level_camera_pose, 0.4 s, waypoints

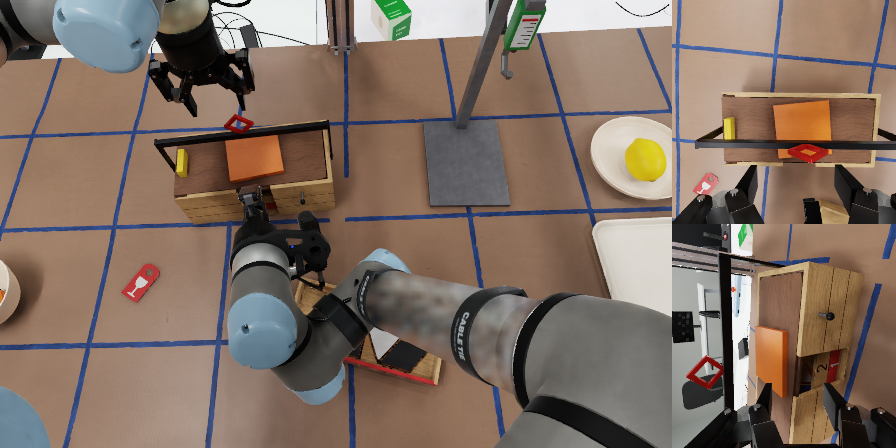R -162 649 338, -18 54 82, 11 84 -52, 50. L -209 536 451, 0 100 0, 99 0 12, 72. Camera 798, -4 91 42, 100 5 0
R459662335482554582511584448050 L448634363500600500599500512072

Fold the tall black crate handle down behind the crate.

R459665337482554582511584448050 L452633365500600500599500511072
